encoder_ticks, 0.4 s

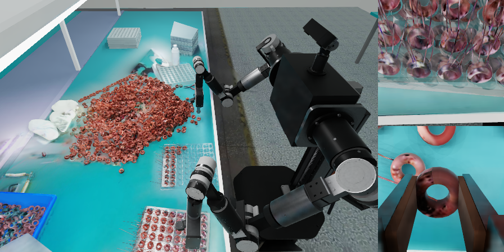R joints 136 -86 -92 -99 8 144 4, 430 -355 57, 0 0 -100, 2 -100 0, 21. L joints -128 -90 103 -111 -14 146 -20, 495 458 129, 3 -1 -100, -4 -100 1, 74. Camera 509 806 965, -1 -75 -67, -100 2 0
3593,1070,997,926,2138,3689,2094,21,592,1020,3216,781,1893,3708,1824,74

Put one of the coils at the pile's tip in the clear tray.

3636,941,914,1013,2098,3652,2140,9,592,1020,3216,781,1893,3708,1824,73
